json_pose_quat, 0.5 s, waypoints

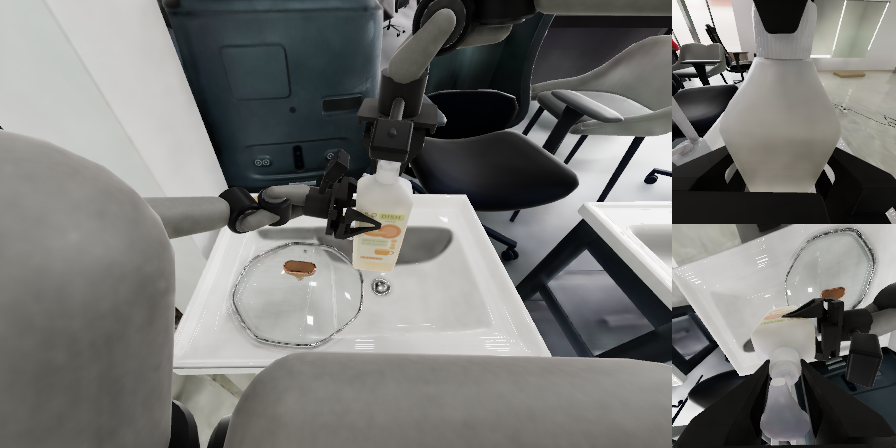R 418 -18 267, 0 0 -100, 23 97 0, 36. L 422 -12 162, -7 -99 -14, -100 7 -1, 61. Base. Camera 65 58 500, 69 2 -72, 2 -100 0
{"right": {"position": [0.418, -0.018, 0.267], "rotation": [0.002, -0.118, -0.993, 0.002], "gripper": 0.036}, "left": {"position": [0.422, -0.012, 0.162], "rotation": [0.475, 0.514, -0.555, 0.450], "gripper": 0.061}, "base": [0.000, 0.000, 0.000]}

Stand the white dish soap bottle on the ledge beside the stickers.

{"right": {"position": [0.426, -0.016, 0.277], "rotation": [-0.013, 0.182, -0.983, -0.007], "gripper": 0.000}, "left": {"position": [0.414, -0.010, 0.152], "rotation": [0.481, 0.521, -0.554, 0.436], "gripper": 0.020}, "base": [0.000, 0.000, -0.001]}
